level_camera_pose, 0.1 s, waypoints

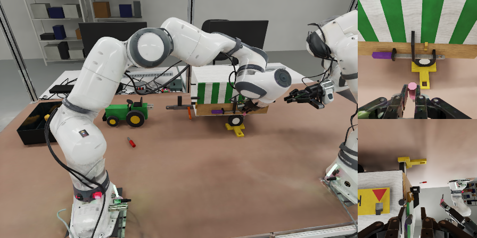R 612 519 1040, -95 31 -9, 8 -3 -100, 25. L 332 510 893, -5 74 67, 99 -3 11, 13. Camera 723, 0 53 85, 100 -1 0
R653630510405531491508497400025 L583628473495574567599497511013

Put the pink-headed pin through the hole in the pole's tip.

R653630510405531492507498400025 L595628488493558581600500509000
